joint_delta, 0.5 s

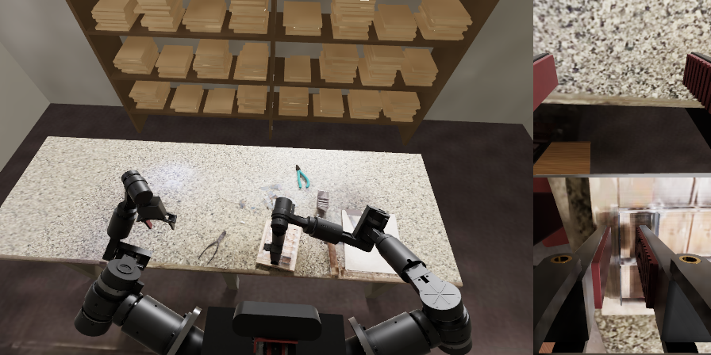R joints -32 90 46 -85 49 108 2, 295 -9 42, 0 0 -100, 98 -18 0, 19. L joints 51 71 -96 -112 -48 143 -50, 366 480 151, -3 2 -100, 4 -100 -2, 86. Camera -91 16 1249, 56 3 -83, 6 -100 0

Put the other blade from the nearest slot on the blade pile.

R496500496504498493494501
